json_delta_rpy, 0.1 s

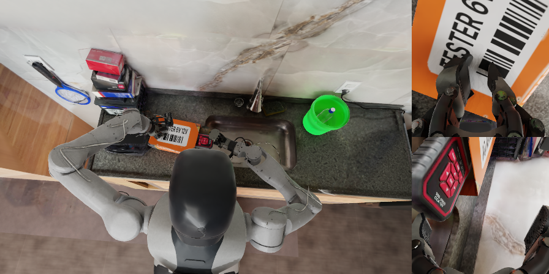R 418 -26 85, 39 89 -23, 9 21 97, 121. L 429 235 68, 14 -40 -91, -95 -31 -1, 17. Camera 44 -19 1195, 32 2 -95, 7 -100 1

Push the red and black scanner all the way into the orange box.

{"right": {"position": {"x": 1.7, "y": 15.6, "z": -0.3}}, "left": {"position": {"x": -0.4, "y": -0.7, "z": -0.7}, "grip": 0.15}}
